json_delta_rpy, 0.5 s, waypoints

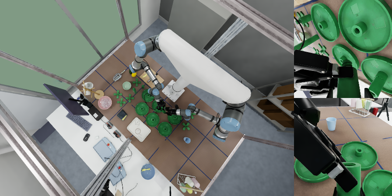R 361 56 180, 26 70 -66, 95 -30 6, 40. L 365 80 205, 51 -68 -52, 26 71 -66, 60. Camera 554 -51 1503, -13 -12 -98, -67 74 0

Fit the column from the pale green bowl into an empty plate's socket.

{"right": {"position": {"x": 0.1, "y": -0.3, "z": -0.4}, "grip": 0.08}, "left": {"position": {"x": 1.3, "y": -1.2, "z": -0.6}, "rotation": {"roll": -0.1, "pitch": 0.0, "yaw": -0.1}, "grip": 0.00}}
